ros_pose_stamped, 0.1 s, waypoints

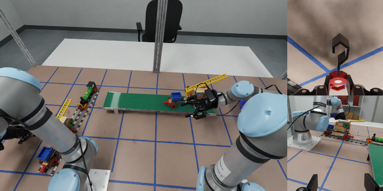R 404 -147 221, -21 93 -31, 97 25 8, 72. L 289 753 54, 44 -30 -85, 58 81 1, 29. Camera -110 57 897, 67 3 -74, 6 -100 1
right_pose: {position: {x: 0.4035, y: -0.1469, z: 0.2215}, orientation: {x: -0.479, y: -0.653, z: -0.384, w: 0.445}}
right_gripper: {position: 0.0722}
left_pose: {position: {x: 0.2893, y: 0.7533, z: 0.0542}, orientation: {x: 0.296, y: 0.915, z: -0.078, w: 0.263}}
left_gripper: {position: 0.0294}

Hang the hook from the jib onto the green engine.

right_pose: {position: {x: 0.4039, y: -0.1473, z: 0.2213}, orientation: {x: -0.475, y: -0.657, z: -0.383, w: 0.443}}
right_gripper: {position: 0.0721}
left_pose: {position: {x: 0.3587, y: 0.7222, z: 0.0911}, orientation: {x: 0.439, y: 0.889, z: -0.035, w: 0.124}}
left_gripper: {position: 0.0003}
